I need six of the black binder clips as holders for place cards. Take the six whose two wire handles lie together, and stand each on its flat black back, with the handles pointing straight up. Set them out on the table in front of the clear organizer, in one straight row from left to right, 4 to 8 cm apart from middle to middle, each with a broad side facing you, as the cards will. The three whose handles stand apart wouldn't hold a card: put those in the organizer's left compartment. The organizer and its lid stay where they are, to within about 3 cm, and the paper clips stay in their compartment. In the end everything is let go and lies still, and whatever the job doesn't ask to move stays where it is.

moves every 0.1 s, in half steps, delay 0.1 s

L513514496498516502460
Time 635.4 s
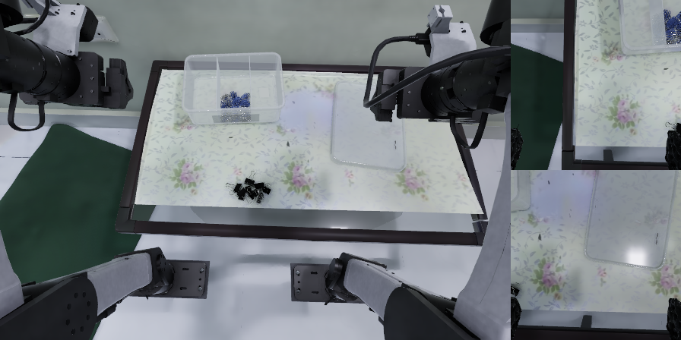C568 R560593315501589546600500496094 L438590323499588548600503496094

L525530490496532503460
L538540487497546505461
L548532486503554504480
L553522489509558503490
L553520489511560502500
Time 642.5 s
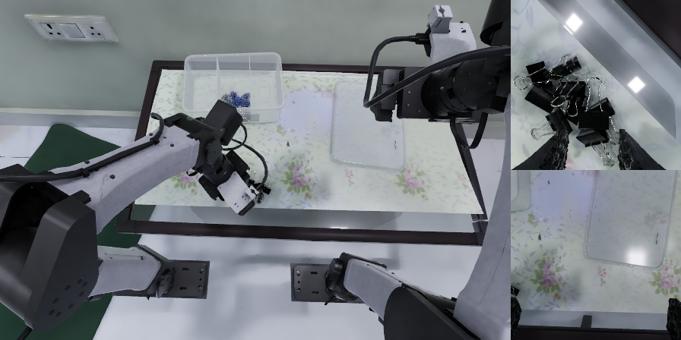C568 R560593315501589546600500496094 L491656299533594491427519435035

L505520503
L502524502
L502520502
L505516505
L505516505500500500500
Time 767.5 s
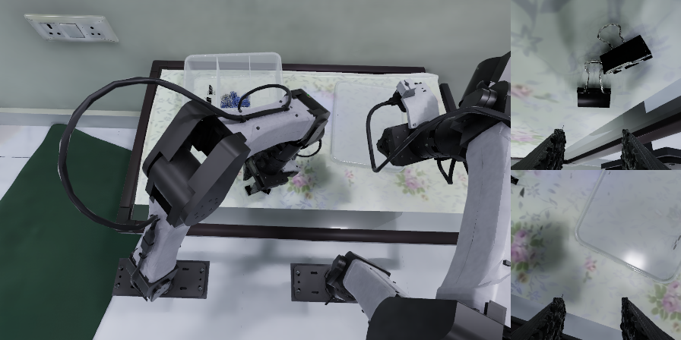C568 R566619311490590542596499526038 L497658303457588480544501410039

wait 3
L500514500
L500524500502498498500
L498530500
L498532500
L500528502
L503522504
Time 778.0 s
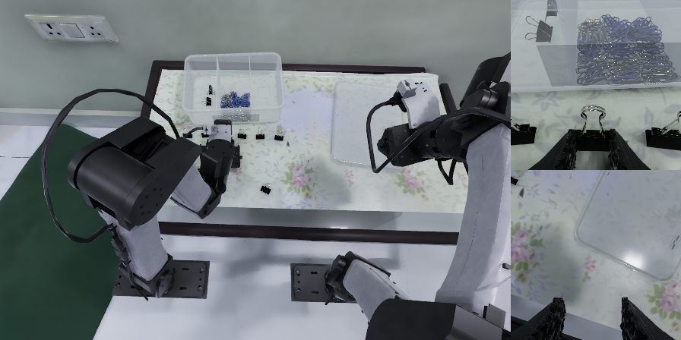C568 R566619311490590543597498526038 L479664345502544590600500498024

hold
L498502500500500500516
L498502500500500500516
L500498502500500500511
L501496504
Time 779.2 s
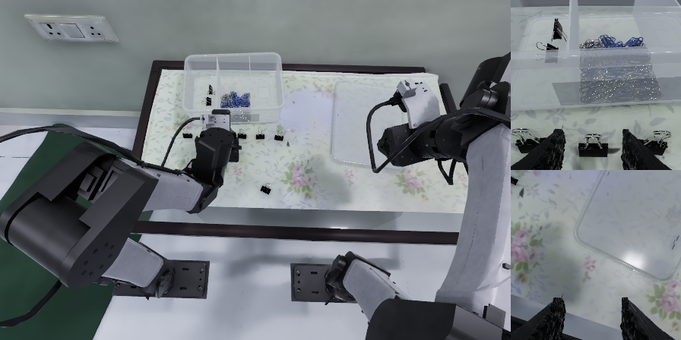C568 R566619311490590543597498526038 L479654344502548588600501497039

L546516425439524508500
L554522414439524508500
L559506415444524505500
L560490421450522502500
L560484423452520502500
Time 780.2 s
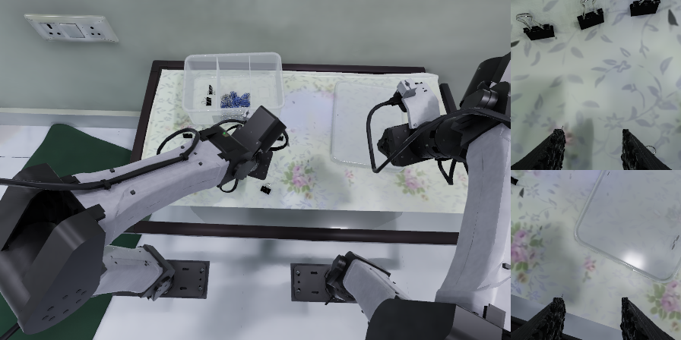C568 R566619311490590543597498526038 L500652319509592539595503470039

L529498444465510506500
L528496451468510505500
L533496456470510505500
L532494462474510502500
L523498470476508502500
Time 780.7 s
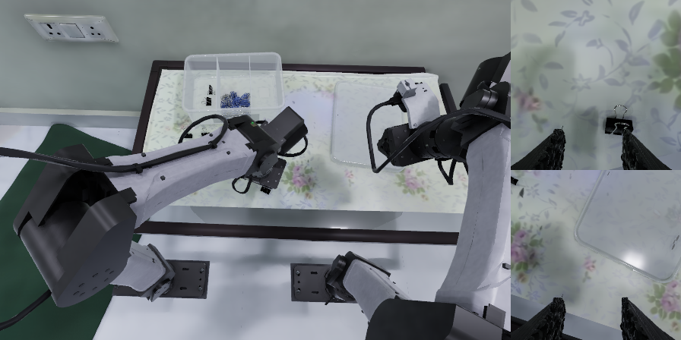C568 R566619311490590543597498526038 L505654310504598520593504463039

L518502477478508502500
L517504481480508501500
L517506481480510501500
L517504483480512501500
L518502485482512501500
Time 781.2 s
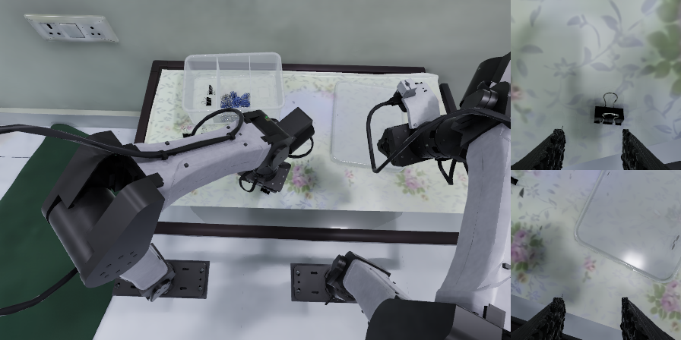C568 R566619311490590543597498526038 L506657307499600509592504461039

L516496487486510498500
L514492489491510497500
L513488492493508495500
L513488494495508495500
L513488494495508495500
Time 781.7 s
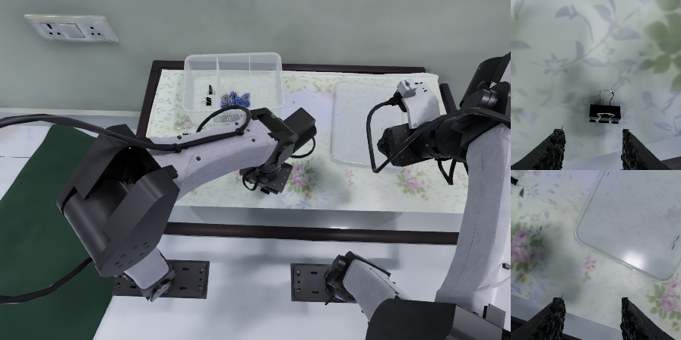C568 R566619311490590543597498526038 L506659306498600504591504459039

L513488494495506495500
L511490496495506495500
L507494495
L503498495
hold
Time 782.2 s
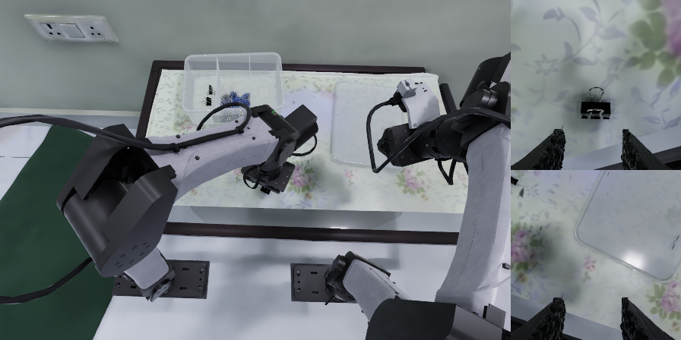C568 R566619311490590543597498526038 L508657305500600502590501457039

hold
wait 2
L500516502
L500528500
L498534500
L498532500
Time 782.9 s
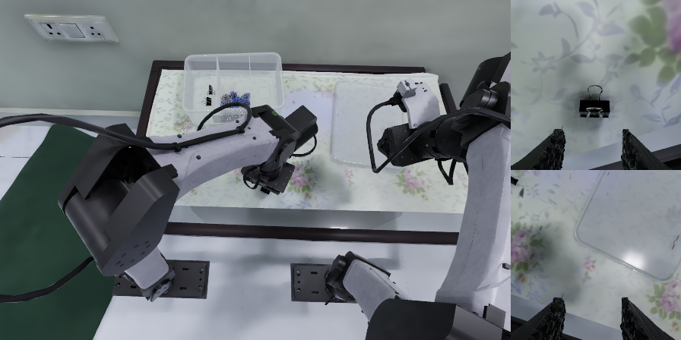C568 R566619311490590543597498526038 L508657305500600501590501456039

L500524502
L503516504
L503514504
L503514504
L501514504
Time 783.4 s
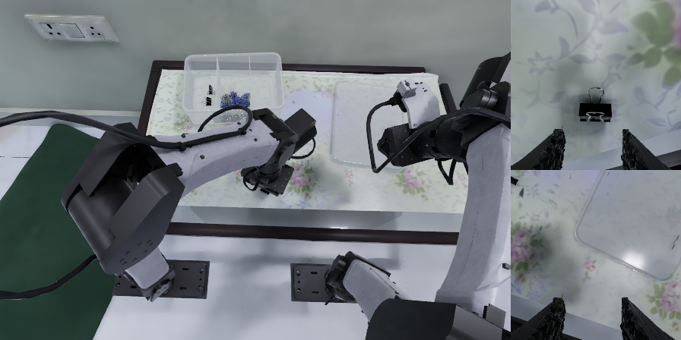C568 R566619311490590543597498526038 L507660304499600501590501456039

L501522504
L501524504
L503524504
L503520504
L503518506
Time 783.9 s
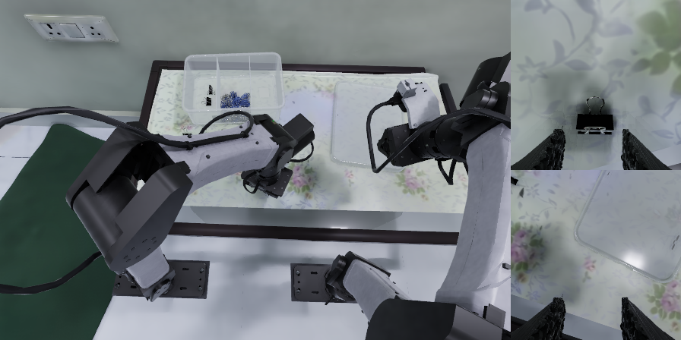C568 R566619311490590543597498526038 L507664304500600501590501456039

L503520504
L501518504
L500512502
L501506504
L501502504
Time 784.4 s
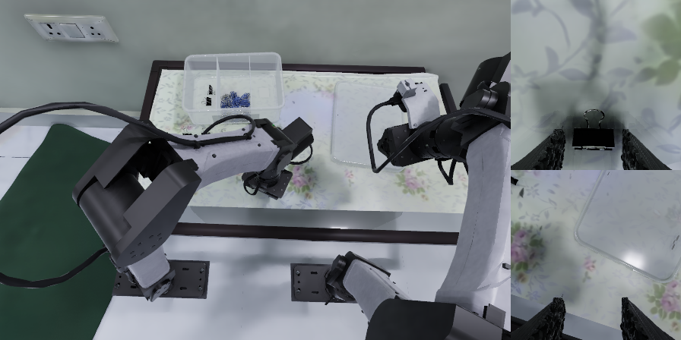C568 R566619311490590543597498526038 L508667304500600501590500456039

hold
hold
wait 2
L498502500500500500478
L498502500500500500478
L498500500500500500489
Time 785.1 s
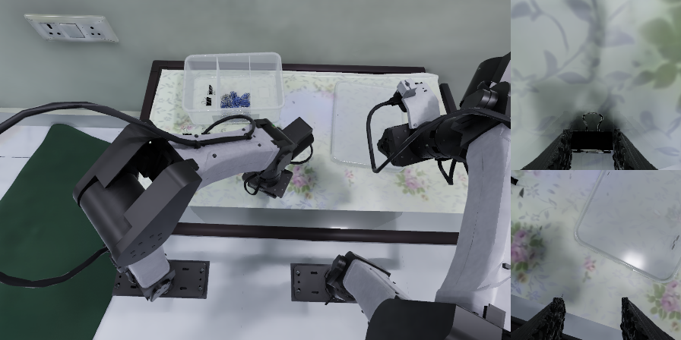C568 R566619311490590543597498526038 L508667305501600502590500456026

L498500500498500500494
L498500500498500500494
L498500500500500500494
L500486498500500500504
L500470498
L498444498
L498418498
L500422502
L500434500
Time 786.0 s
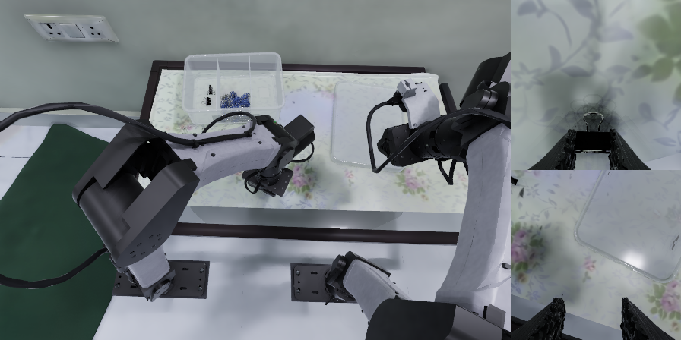C568 R566619311490590543597498526038 L508664305500600501590501456024

L495454495
L493464495
L498464498
L500464500
L502468502
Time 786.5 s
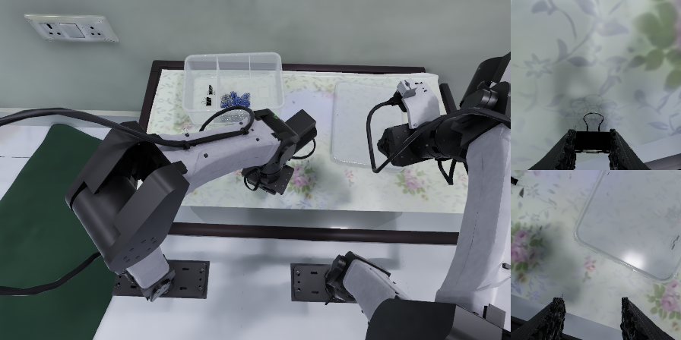C568 R566619311490590543597498526038 L508661304499600500590501456024

L502478502
L500490500
hold
hold
hold
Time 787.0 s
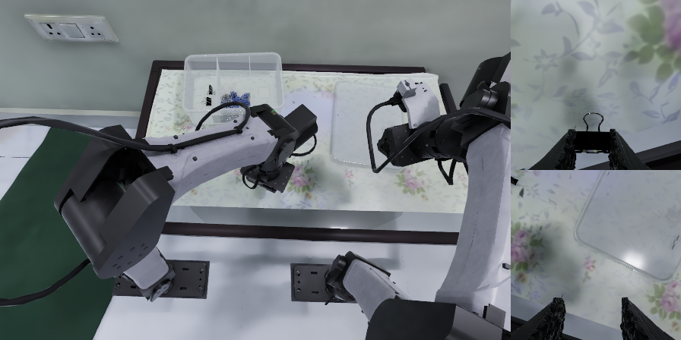C568 R566619311490590543597498526038 L508656305500600501590500456024

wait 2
L496458511500504500500
L489414520500510500500
L482378527500514500500
L466366526498518502500
L443386536497526507500
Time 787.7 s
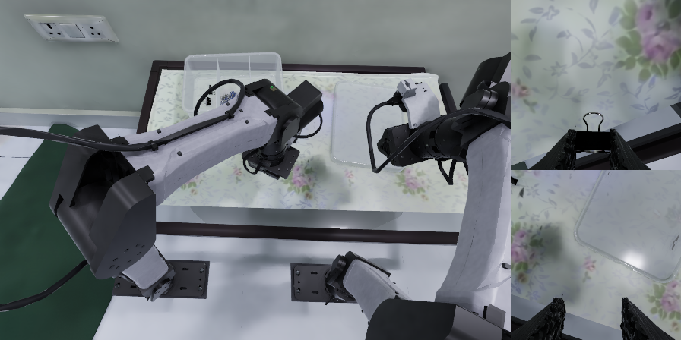C568 R566619311490590543597498526038 L509642310504600504588499453024

L427410545493532509500
L420454552492536512500
L426490555492538512500
L436520555488540512500
L462532537488534510500
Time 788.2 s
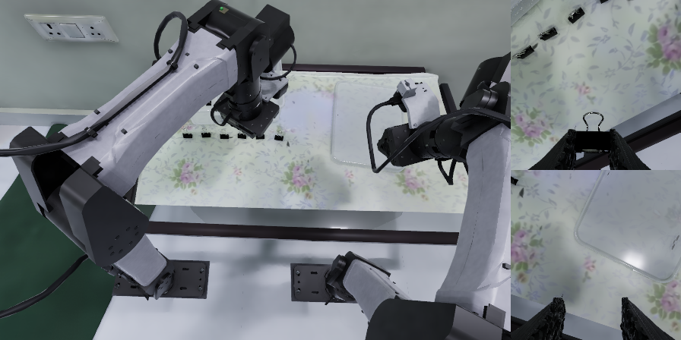C568 R566619311490590543597498526038 L499623322506599509582500443024

L467528544491532508500
L464524551493534505500
L457522568494534503500
L464526551492526503500
L464528549492528503500
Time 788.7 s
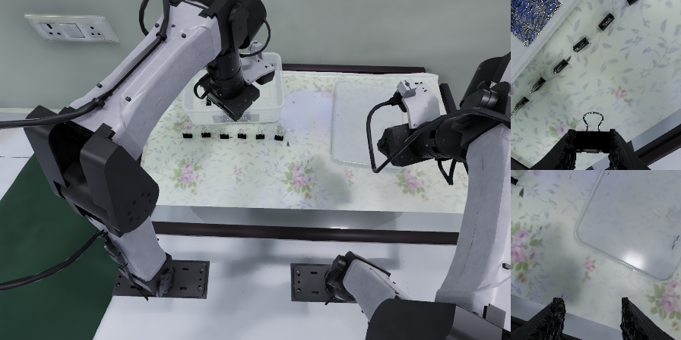C568 R566619311490590543597498526038 L489624335504600507571502430024

L464526551492532503500
L458524566492534501500
L464528549492526503500
L463532547490528504500
L463532547488532502500
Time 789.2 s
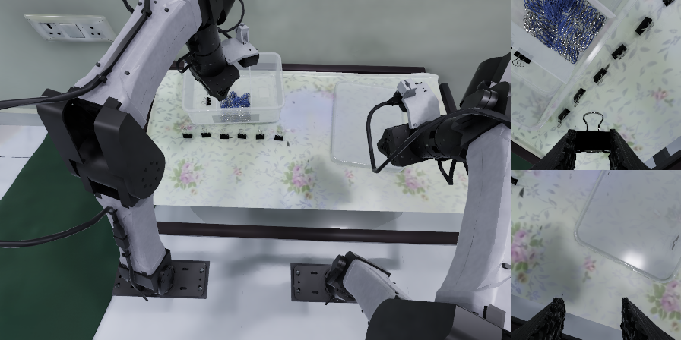C568 R566619311490590543597498526038 L481624346504600508561504421024

L458532566490534502500
L465536545490526502500
L462554537488532502500
L465564534486540502500
L475564541490538500500
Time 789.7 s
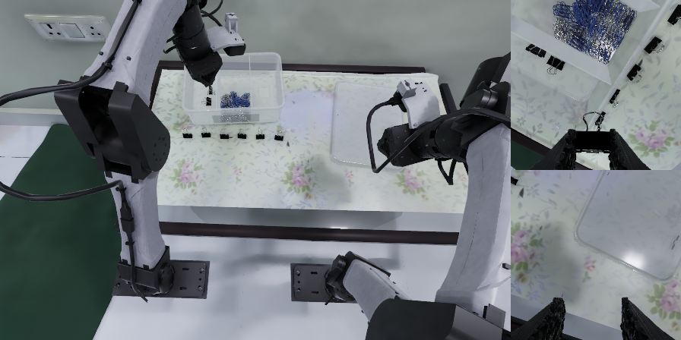C568 R566619311490590543597498526038 L473625357505600508548505412024

L476586537490542500500
L474598527488548500500
L486586523491540497500
L491602530493540497500
L493614532495540497500
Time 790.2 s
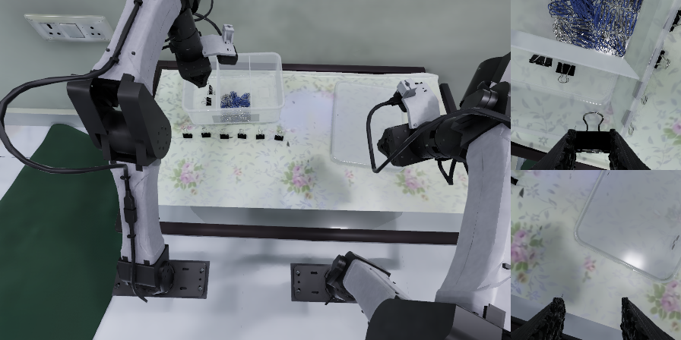C568 R566619311490590543597498526038 L468633362506600504526502403024

L493616532495538497500
L495614529497528496500
L498602525499520496500
L501592518499512496500
L501580518499508496500
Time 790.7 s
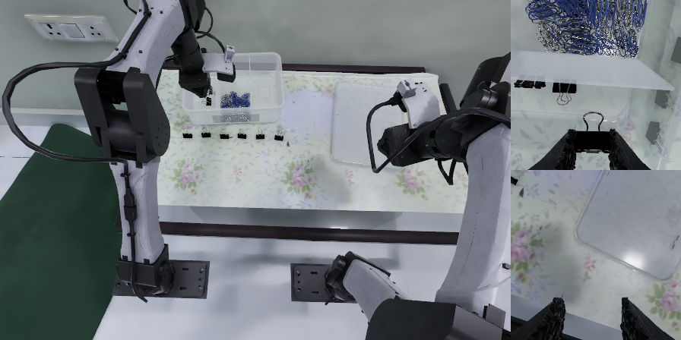C568 R566619311490590543597498526038 L467647364506600501509500400024

L501570516499506496500
L500566514
L499568508
L499568506496504499500
L498570502494504499500
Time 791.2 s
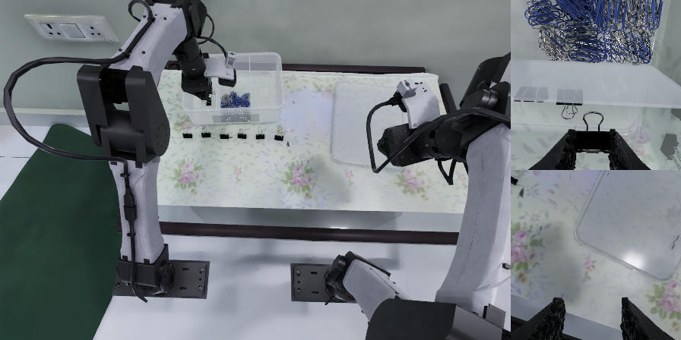C568 R566619311490590543597498526038 L467651366507600503507503400024

L498570502494504499500
L498564502494502499500
L498560502494502499500
L498556500494502499500
L498554498494502499500
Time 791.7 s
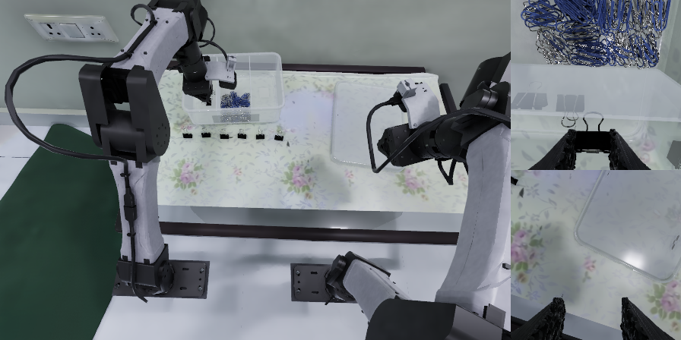C568 R566619311490590543597498526038 L467653366507600504506504400024

L497554496492502499500
L498550498492502499500
L498544498494502499500
L498528498
L500510500
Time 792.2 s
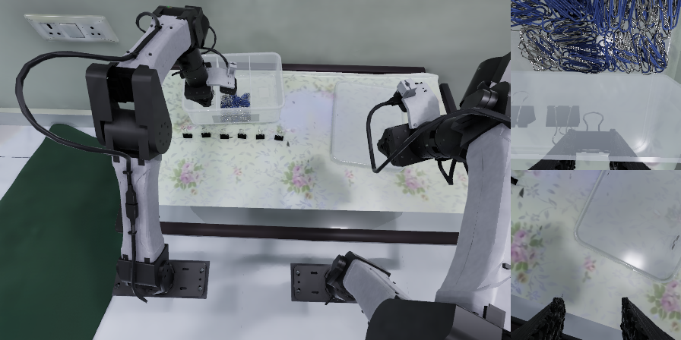C568 R566619311490590543597498526038 L467659366507600501505501400024

L501498504
L502496502
hold
hold
L500498500500500500514
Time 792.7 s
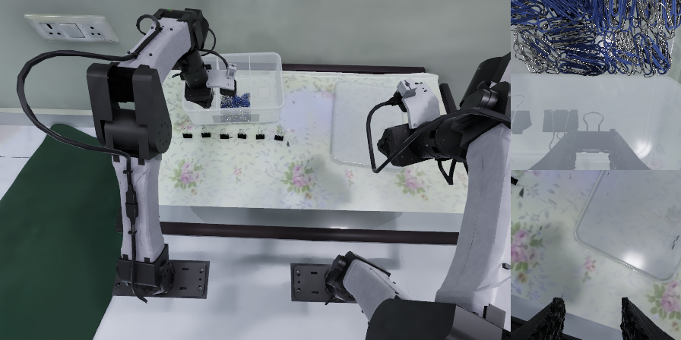C568 R566619311490590543597498526038 L467660366508600501505500400024

L500498500500500500509
hold
hold
hold
hold
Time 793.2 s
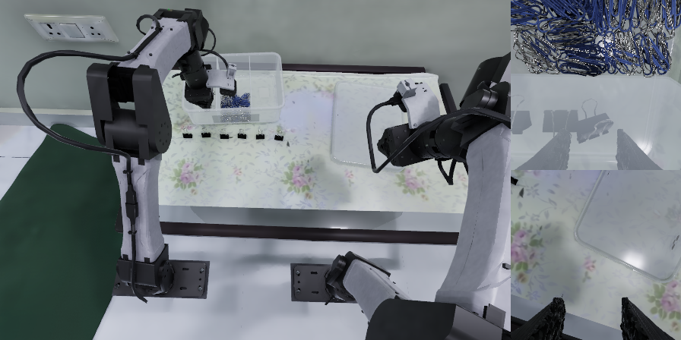C568 R566619311490590543597498526038 L467660366508600501505500400033

hold
L500450498
L500402498500498500500
L495380470499484494500
L489390433494470489500
L480424394487458484500
L478424394495450481500
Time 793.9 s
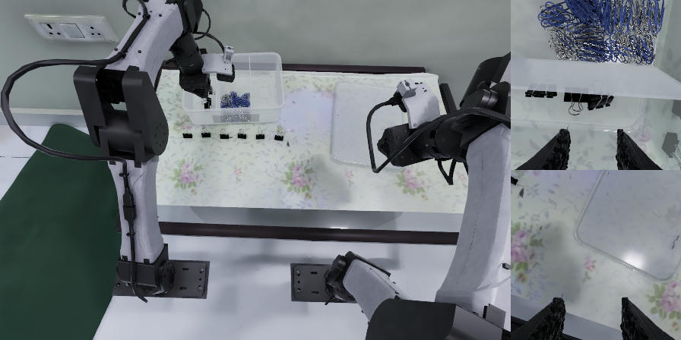C568 R566619311490590543597498526038 L466648364511599503511502401033

L480426408506446479500
L488434429516444477500
L492446439520444476500
L491454445522442476500
L491458447523442478500
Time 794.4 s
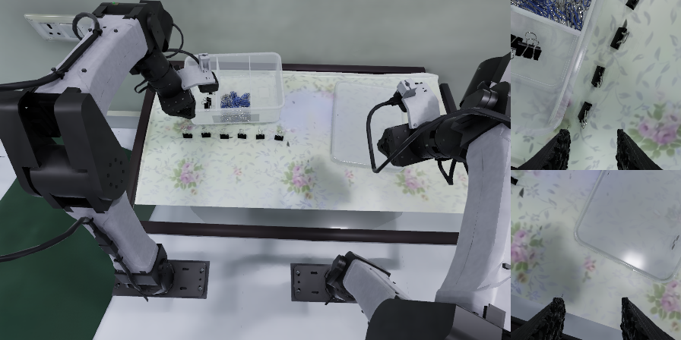C568 R566619311490590543597498526038 L461639345520598504537496407033

L489460447525442480500
L495464472522458484500
L496468478522462486500
L495474483522464486500
L493480469518464487500
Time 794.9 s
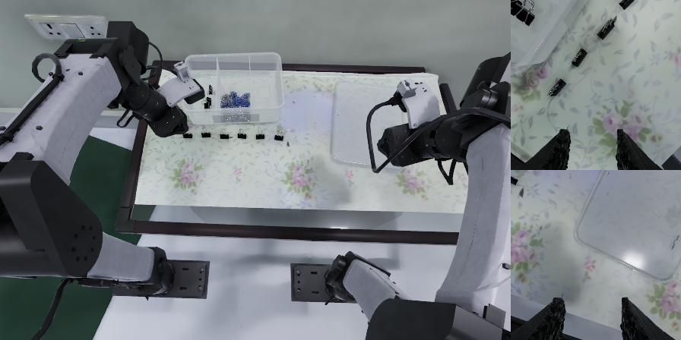C568 R566619311490590543597498526038 L459635333526595517562498422033

L495474485519472491500
L497472494519476493500
L497478494517478493500
L496482489515478493500
L496480489515480493500
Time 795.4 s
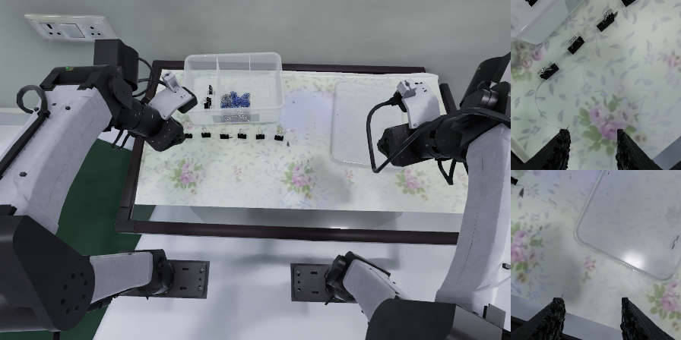C568 R566619311490590543597498526038 L457634326526593526574498433033

L497478492517482493500
L495480495515482493500
L495482495515482493500
L497482496515484495500
L498482500513488496500
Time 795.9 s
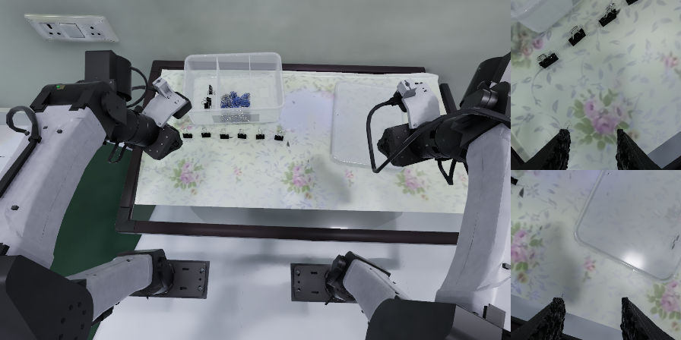C568 R566619311490590543597498526038 L456634322526592530579498439033

L499482506514490498500
L500484510512492498500
L500484510512494498500
L499484508512494498500
L499484508512494498500
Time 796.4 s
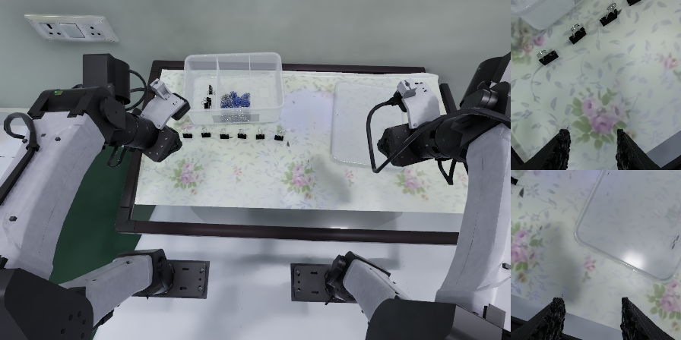C568 R566619311490590543597498526038 L456633322526591532581497441033

L499486508510496498500
L499492506508498499500
L501498504
hold
hold
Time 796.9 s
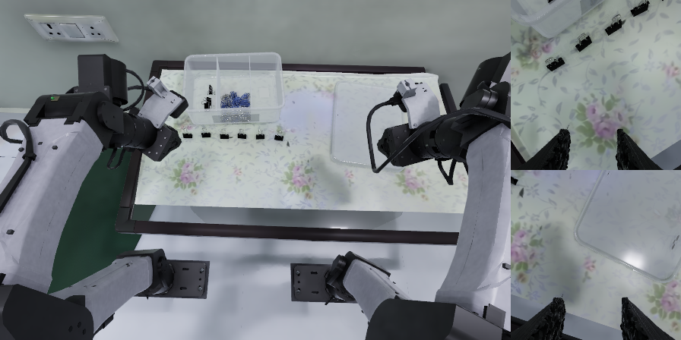C568 R566619311490590543597498526038 L456631323526589537582500443033

hold
hold
hold
hold
hold
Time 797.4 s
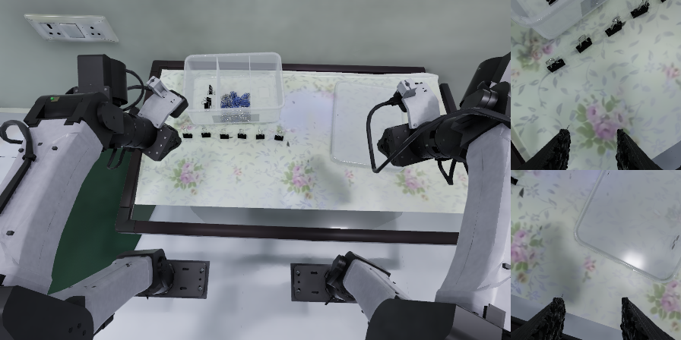C568 R566619311490590543597498526038 L456631323526589537582500443033

hold
hold
hold
hold
hold
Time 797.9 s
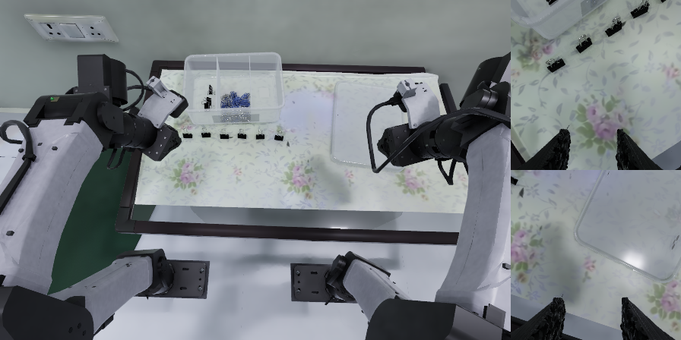C568 R566619311490590543597498526038 L456631323526589537582500443033

hold
hold
hold
hold
hold
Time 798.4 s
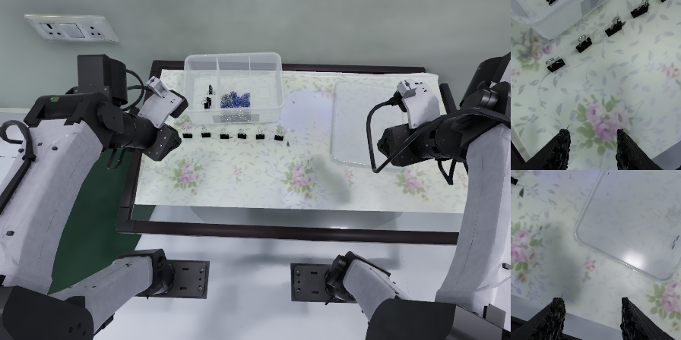C568 R566619311490590543597498526038 L456631323526589537582500443033

done
